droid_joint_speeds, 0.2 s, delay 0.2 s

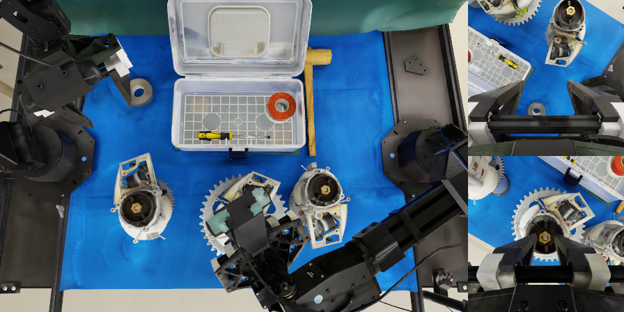R joints 31 25 -28 -25 93 88, -173 -15 216, 38 22 -90, 52 -85 2, 26. L joints 25 -24 14 -25 97 80, 21 219 307, -36 -22 -90, -51 86 -1, 62. Camera -156 9 784, 21 0 -98, 0 -100 0

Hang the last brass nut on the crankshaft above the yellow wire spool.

[0.00, 0.04, -0.45, -0.02, 0.37, -0.19, 0.57, 0.00, 0.00, 0.00, 0.00, 0.00, 0.00, 0.00]
